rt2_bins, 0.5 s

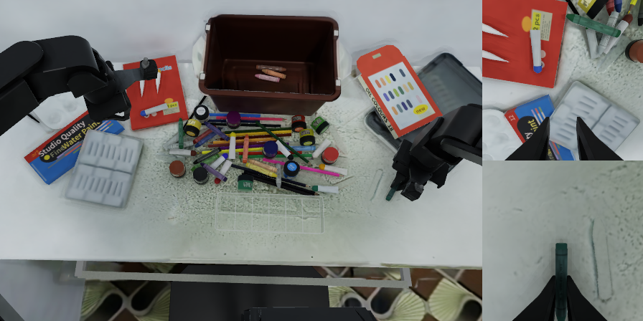R 337 -301 13, -28 20 -94, 57 82 0, 10. L 456 282 121, 4 -9 -100, -92 -40 0, 25. Camera 138 47 731, 33 -1 -94, 0 -100 1

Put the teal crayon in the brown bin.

0 128 128 128 128 129 128 248 128 128 128 128 128 128 190
